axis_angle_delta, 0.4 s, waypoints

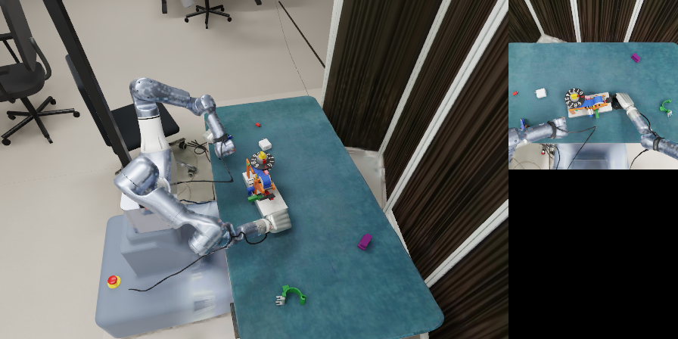R 433 -126 18, -15 83 -54, 98 18 0, 0, tips -15 102 93, -38 109 128, -34 77 77, -48 82 64, -65 80 58. L 284 381 31, 58 28 -77, -44 90 0, 17, tips -6 102 111, 12 114 144, 13 82 71, 32 78 72, 49 80 66. Camera 225 -829 1142, 12 65 -75, 98 -19 -1

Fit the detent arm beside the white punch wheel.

right position: -0.3 0.8 0.1; rotation: 0.29 0.25 0.93 0.9; thumb: 0.0 0.0 0.0; index: 0.0 0.0 0.0; middle: 0.0 0.0 0.0
left position: 1.8 -2.4 2.4; rotation: 0.01 0.00 -1.00 16.0; gripper: 0.0; thumb: 0.0 0.0 0.0
